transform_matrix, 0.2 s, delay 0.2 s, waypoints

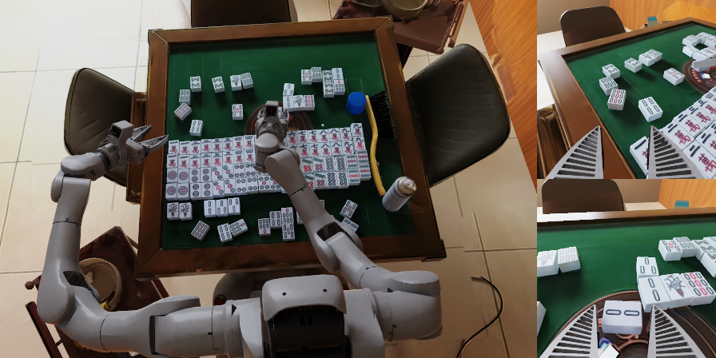R 726 -12 30, 78 -14 -62, -17 -99 1, 67. L 628 379 106, 65 -44 -62, -56 -83 -1, 59. Camera -36 54 1284, 38 -2 -93, -7 -100 -1
right matrix: 0.609 -0.168 0.775 0.726 -0.096 -0.986 -0.137 -0.012 0.787 0.009 -0.616 0.030; gripper: 0.067
left matrix: 0.509 -0.565 0.650 0.628 -0.354 -0.825 -0.441 0.379 0.785 -0.006 -0.619 0.106; gripper: 0.059

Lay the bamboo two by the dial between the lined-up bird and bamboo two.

right matrix: 0.604 -0.163 0.780 0.728 -0.098 -0.987 -0.130 -0.013 0.791 0.002 -0.612 0.031; gripper: 0.037
left matrix: 0.509 -0.570 0.645 0.628 -0.355 -0.822 -0.446 0.379 0.784 -0.002 -0.621 0.107
